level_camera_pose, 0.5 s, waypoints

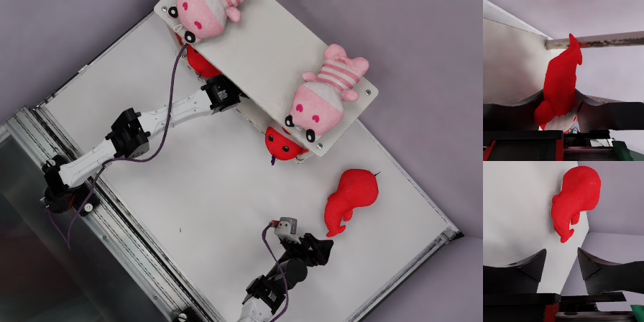R 217 1111 -160, 61 51 61, 61 -79 4, 68. L 151 1056 190, 93 30 -21, 25 -94 -25, 56. Camera 1191, 0 100 6, 100 0 0
R554778210561551561561421504068 L538764298593530479525406475056

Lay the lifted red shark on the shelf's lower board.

R558780214560550562562421504069 L538764298593531480525406475084
